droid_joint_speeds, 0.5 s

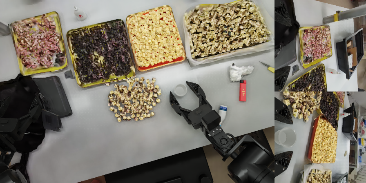R joints 25 -33 25 -96 -22 -12 -11, 359 -200 25, 88 24 -42, 26 -97 0, 66. L joints 7 7 19 -116 -13 47 -42, 482 326 129, 78 -23 -59, -27 -96 1, 92. Camera 306 -77 861, 10 4 -99, -28 -96 -7

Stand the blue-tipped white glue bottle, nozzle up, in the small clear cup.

[0.60, -0.25, -0.18, -0.66, -0.21, 0.17, -0.41, 0.35, 0.00, 0.00, 0.00, 0.00, 0.00, 0.00, 0.00, 0.00]
